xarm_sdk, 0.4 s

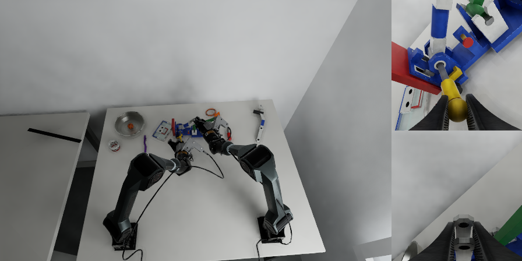R 499 -24 118, 88 37 -31, -2 -61 -79, 20. L 420 75 44, 88 5 -47, -30 -71 -63, 19. Camera -187 15 1029, 57 -2 -82, -4 -100 -1
right.set_servo_cartesian([499.0, -23.7, 118.1, -111.1, -32.0, -55.5])
right.set_gripper_position(181)
left.set_servo_cartesian([420.1, 75.1, 43.5, -126.6, -37.9, -62.3])
left.set_gripper_position(173)

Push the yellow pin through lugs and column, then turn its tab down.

right.set_gripper_position(0)
left.set_servo_cartesian([432.3, 74.6, 44.7, -127.2, -38.2, -61.9])
left.set_gripper_position(0)
